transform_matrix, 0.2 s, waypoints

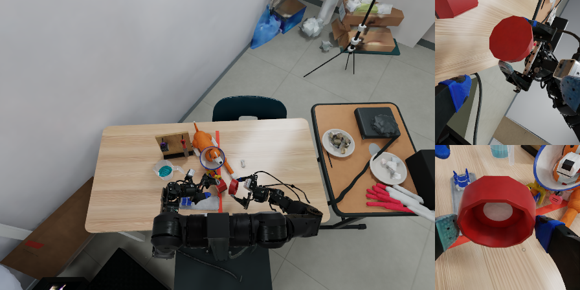R 240 -74 129, 34 88 -34, 93 -37 -2, 72. L 221 20 186, 19 -84 -50, 29 -44 85, 88. Camera -122 -6 1276, 46 1 -89, -2 -100 -1
right matrix: 0.142 0.928 0.343 0.240 0.306 -0.371 0.877 -0.074 0.941 -0.020 -0.337 0.129; gripper: 0.072
left matrix: 0.938 0.288 0.194 0.221 0.309 -0.439 -0.844 0.020 -0.158 0.851 -0.500 0.186; gripper: 0.088

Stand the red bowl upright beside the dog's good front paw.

right matrix: 0.200 0.924 0.327 0.249 0.439 -0.383 0.813 -0.082 0.876 -0.019 -0.482 0.123; gripper: 0.031
left matrix: 0.945 0.181 0.271 0.221 0.326 -0.547 -0.771 0.046 0.009 0.818 -0.576 0.189
